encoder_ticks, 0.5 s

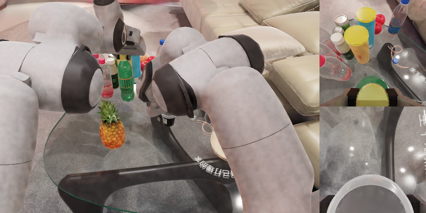R joints 27 48 -20 -95 22 139 21, 665 -145 48, -1 -1 -100, 35 -94 1, 78. L joints -22 43 10 -73 -12 140 52, 793 34 274, 40 -13 -91, -28 -96 1, 30. Camera -114 -4 743, 77 -10 -63, -12 -99 1
2354,2593,1820,965,2295,3627,2286,78,1794,2535,2165,1213,1912,3642,2640,30

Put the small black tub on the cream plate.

2340,2601,1832,979,2298,3625,2287,78,1792,2538,2170,1235,1923,3623,2630,0
